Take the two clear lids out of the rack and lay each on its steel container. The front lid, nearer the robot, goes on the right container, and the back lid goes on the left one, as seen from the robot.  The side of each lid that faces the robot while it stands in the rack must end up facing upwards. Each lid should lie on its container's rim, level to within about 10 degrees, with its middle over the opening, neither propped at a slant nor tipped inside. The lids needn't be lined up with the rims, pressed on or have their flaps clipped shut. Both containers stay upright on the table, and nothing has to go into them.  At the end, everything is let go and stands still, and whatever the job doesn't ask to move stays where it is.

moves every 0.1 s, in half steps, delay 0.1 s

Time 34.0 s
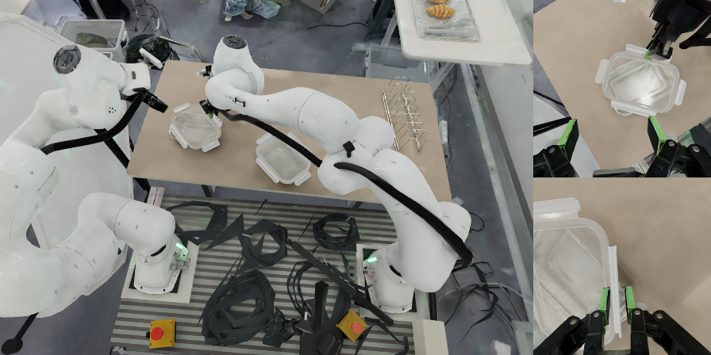C563 R451729430467594501578526556017e557658345 L414690414520587544580511440081e389630267

hold
R504484502
R508466506
R512438505500498500511
R514426507500500500511
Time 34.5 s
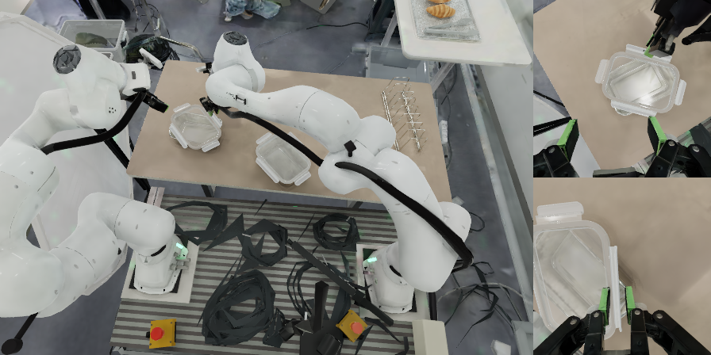C563 R452722431467594501578527556019e558657346 L414690414520587544580511440081e389630267

R512410505500500498540
R508400504500500498532
R504436502500500498531
R502484502500500498523
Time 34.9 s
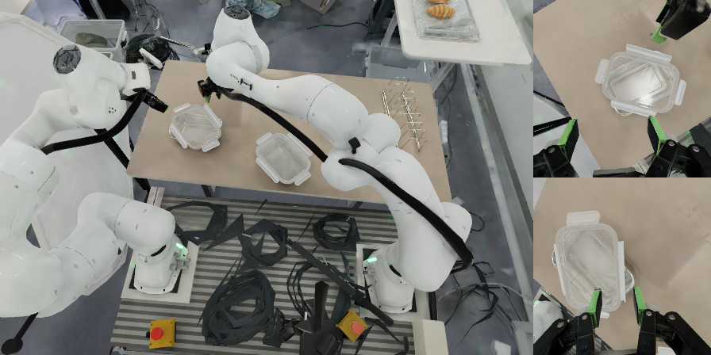C563 R454703432467594501578527557046e559656347 L414690414520587544580511440081e389630267

R498516504500500500514
R498504502502500500505
R500494500
hold
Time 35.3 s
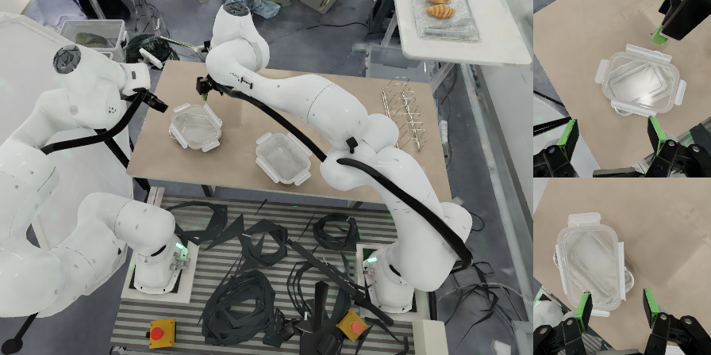C563 R453705432467594502578526557061e559657347 L414690414520587544580511440081e389630267

hold
hold
hold
hold
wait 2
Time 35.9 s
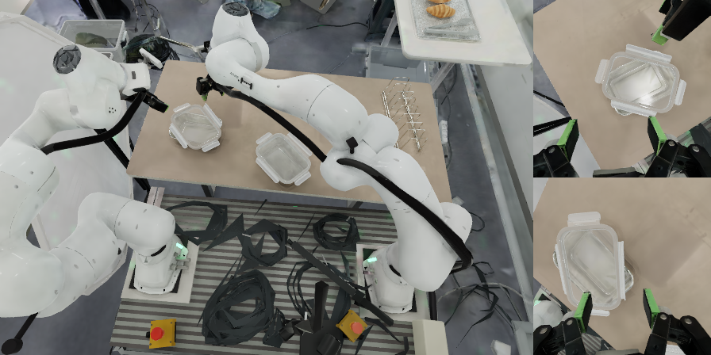C563 R453706432467595502578526557061e559657347 L414690414520587544580511440081e389630267

hold
hold
hold
hold
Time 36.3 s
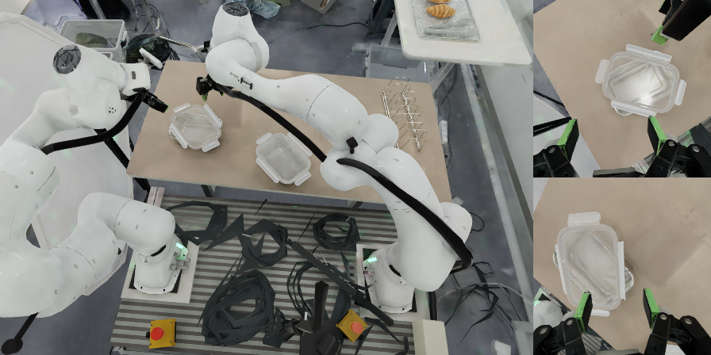C563 R453706432467595502578526557061e559657347 L414690414520587544580511440081e389630267

hold
hold
hold
hold
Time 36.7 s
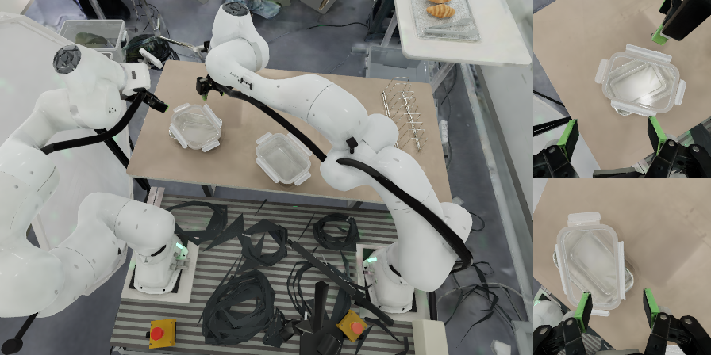C563 R453706432467595502578526557061e559657347 L414690414520587544580511440081e389630267

done
